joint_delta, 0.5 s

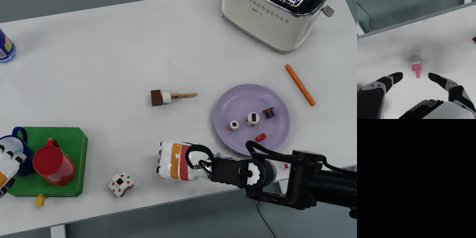R joints 55 -24 11 91 -138 14 3, 377 -28 46, 21 3 -98, 23 97 8, 41, tips -7 100 205, -9 163 210, -16 119 145, -37 124 145, -55 128 144. L joints -76 80 14 -102 113 18 -10, 392 307 183, 25 -1 -97, 73 -65 20, 31, tips -16 118 185, -11 177 185, 1 134 131, 21 141 129, 39 150 128. Camera 148 9 948, 37 -7 -93, -18 -98 0

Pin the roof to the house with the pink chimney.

R522501467496521485483498 L500500500500500500500507t500500500i500500500
